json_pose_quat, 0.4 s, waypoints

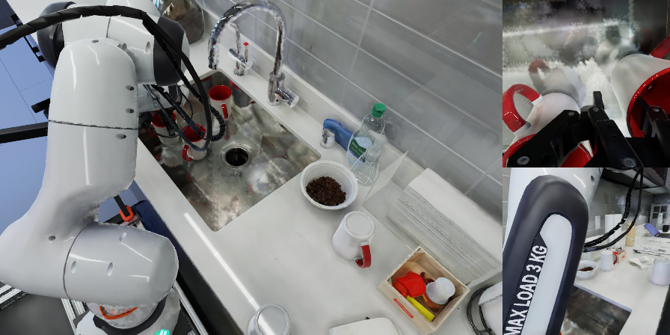R 323 537 -75, 0 5 -100, 7 100 5, 31. Camera 90 -270 805, 34 47 -82, 81 -59 0
{"arm": {"position": [0.323, 0.537, -0.075], "rotation": [0.003, -0.037, -0.999, -0.027], "gripper": 0.031}}

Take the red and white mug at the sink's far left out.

{"arm": {"position": [0.327, 0.544, -0.084], "rotation": [-0.003, -0.029, -0.999, -0.037], "gripper": 0.000}}
